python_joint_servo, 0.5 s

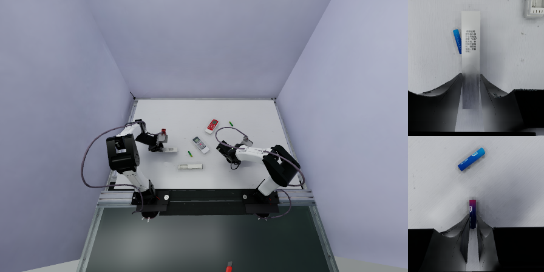R joints 43 91 43 -38 45 85, 244 -209 20, 51 -48 -71, -69 -72 -1, 9. L joints 10 101 63 -61 43 103, 285 271 58, 2 -68 -73, -100 -3 0, 26. Camera -171 21 957, 52 -1 -85, -1 -100 1
right.servo_j([0.751, 1.592, 0.748, -0.662, 0.784, 1.489])
right.gripper.move(0.009)
left.servo_j([0.182, 1.755, 1.097, -1.066, 0.752, 1.804])
left.gripper.move(0.026)

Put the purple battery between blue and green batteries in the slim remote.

right.servo_j([0.838, 1.474, 0.854, -0.814, 0.765, 1.352])
right.gripper.move(0.000)
left.gripper.move(0.000)
